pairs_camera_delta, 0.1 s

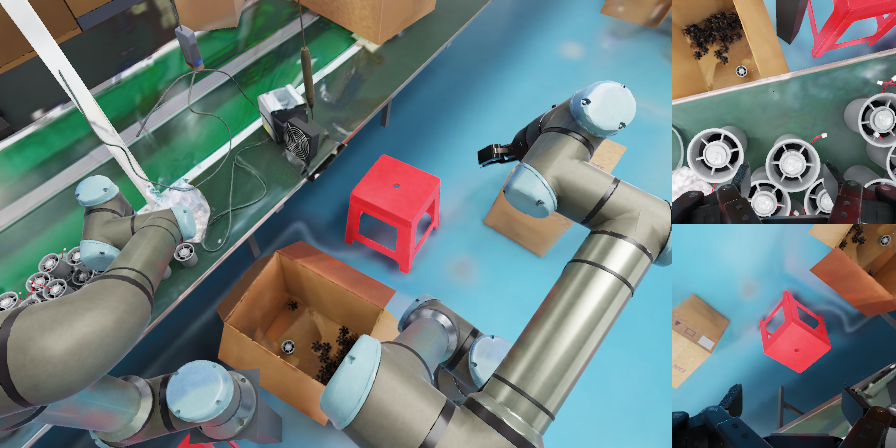R 361 -135 828, 0 6 100, -100 8 -1, 88. L -507 97 1078, 0 54 84, -77 54 -35, 68. Camera 1779, -1 -54 -84

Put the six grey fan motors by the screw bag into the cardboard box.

L: position x=-3 y=+1 z=+3 grip=+1
